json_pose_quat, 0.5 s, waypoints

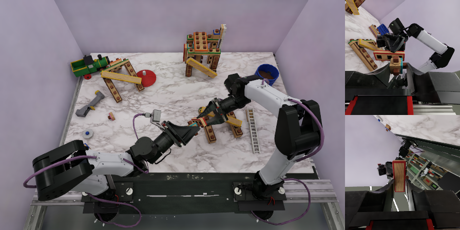R 230 -69 191, -30 87 -39, -71 -47 -52, 31. L 191 -31 209, 67 -72 15, -44 -23 87, 43. Camera -107 49 848, 48 -1 -88, -1 -100 0
{"right": {"position": [0.230, -0.069, 0.191], "rotation": [0.441, -0.791, 0.262, 0.333], "gripper": 0.031}, "left": {"position": [0.191, -0.031, 0.209], "rotation": [0.614, 0.647, 0.079, 0.445], "gripper": 0.043}}

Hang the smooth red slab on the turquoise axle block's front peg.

{"right": {"position": [0.231, -0.069, 0.191], "gripper": 0.000}, "left": {"position": [0.196, -0.036, 0.216], "rotation": [0.617, 0.642, 0.071, 0.450], "gripper": 0.000}}
